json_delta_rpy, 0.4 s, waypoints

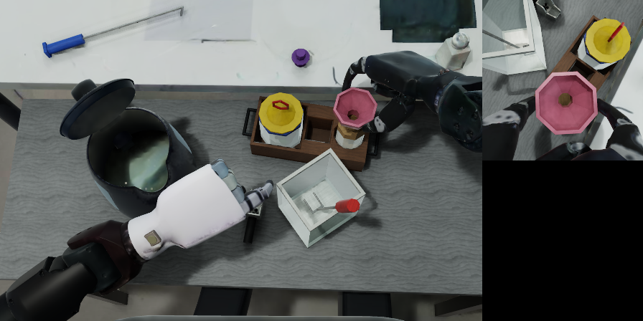R 484 -90 66, -19 39 -90, 89 46 2, 56, tips -1 90 170, -4 165 181, -10 98 117, -31 99 119, -48 100 120. L 357 52 86, 62 -42 -66, 6 -82 57, 39, tips -8 109 159, -6 171 167, 8 110 110, 33 113 109, 41 115 111. Camera 148 -3 849, 31 9 -95, 5 -100 -8

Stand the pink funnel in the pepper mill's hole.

{"right": {"position": {"x": -1.3, "y": -1.5, "z": -15.7}, "rotation": {"roll": 0.1, "pitch": 0.0, "yaw": -0.2}, "grip": 0.13, "thumb": {"thumb_x": 0.0, "thumb_y": -0.2, "thumb_z": 0.1}, "index": {"index_x": 0.0, "index_y": 0.3, "index_z": 0.0}}, "left": {"position": {"x": -0.2, "y": -0.2, "z": -0.2}, "rotation": {"roll": 0.0, "pitch": 0.0, "yaw": -0.1}, "grip": 0.49, "thumb": {"thumb_x": 0.1, "thumb_y": 0.8, "thumb_z": -0.2}, "index": {"index_x": 0.0, "index_y": -0.5, "index_z": 0.0}, "middle": {"middle_x": 0.0, "middle_y": 0.0, "middle_z": -0.1}}}
